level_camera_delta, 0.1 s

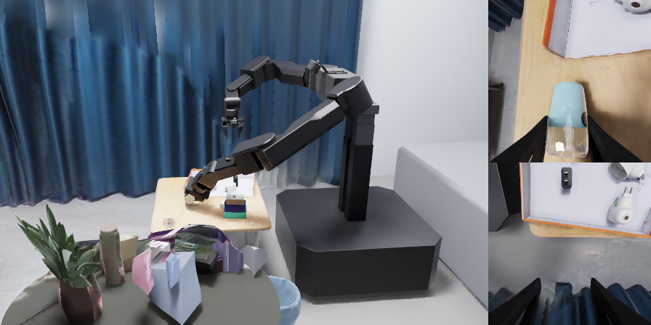R -54 620 2053, 1 100 0, -99 1 -11, 52. L -224 784 1735, -48 69 54, 85 52 8, 40. Camera 824, 0 34 94, 100 0 0

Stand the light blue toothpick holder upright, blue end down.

R500500500500500500502 L492481500487509512460
